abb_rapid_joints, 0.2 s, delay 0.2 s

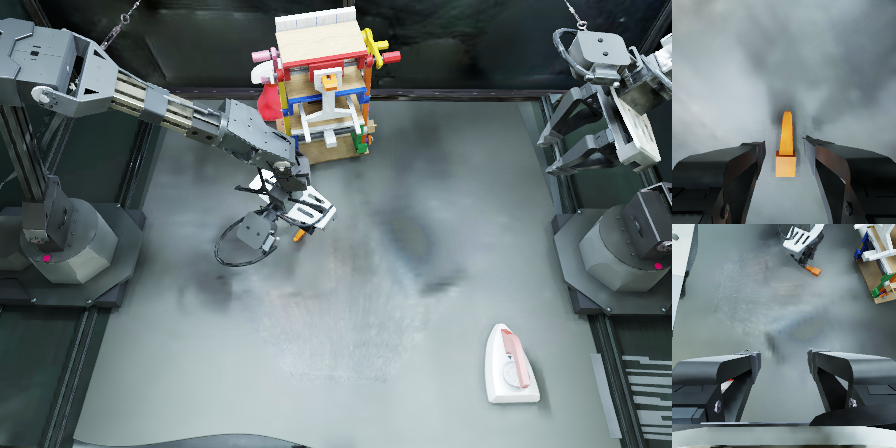R joints 3 -52 32 -2 73 4, -4 -257 316, 0 60 -80, 100 -1 -1, 37. L joints 7 17 21 4 50 126, 64 80 34, 6 -3 -100, 54 84 1, 30. Camera -428 0 810, 54 2 -84, 2 -100 -1
T_ROB_R: MoveAbsJ [2.6,-51.8,31.6,-2.3,72.7,4.0], vmax, fine, tool0;
T_ROB_R: g_MoveTo 37.4;
T_ROB_L: MoveAbsJ [7.4,16.7,20.9,4.3,50.1,126.4], vmax, fine, tool0;
T_ROB_L: g_MoveTo 30.3;

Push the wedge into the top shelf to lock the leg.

T_ROB_R: g_MoveTo 37.8;
T_ROB_L: MoveAbsJ [7.8,18.6,21.7,4.4,47.4,126.3], vmax, fine, tool0;
T_ROB_L: g_MoveTo 31.1;
